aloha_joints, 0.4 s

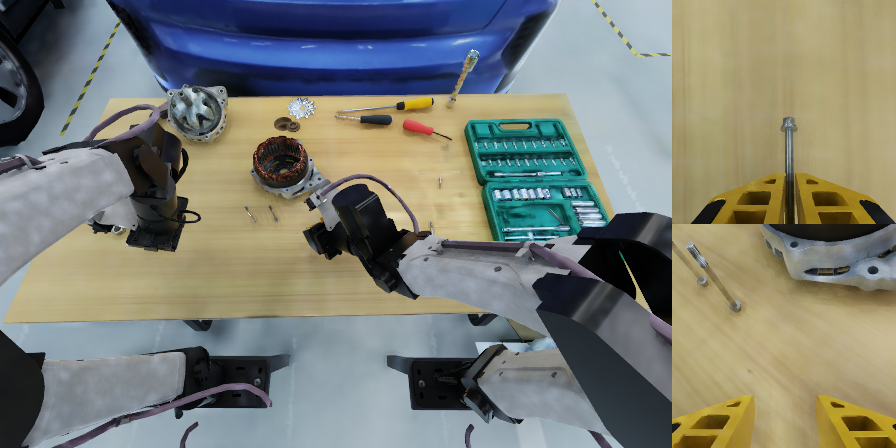R joints 40 96 34 21 -8 5, 287 46 46, 49 59 -64, 67 -72 -16, 30. L joints 8 90 55 -55 -26 -81, 244 340 77, -5 44 -90, 100 0 -5, 4. Camera 59 5 557, 41 0 -91, 1 -100 0
[0.145, 1.562, 0.958, -0.952, -0.447, -1.408, 0.04, 0.701, 1.671, 0.593, 0.370, -0.132, 0.092, 0.32]

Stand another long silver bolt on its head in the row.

[0.228, 1.609, 1.188, -1.126, -0.098, -1.332, 0.00, 0.571, 1.497, 0.745, -0.165, -0.145, 0.160, 0.34]
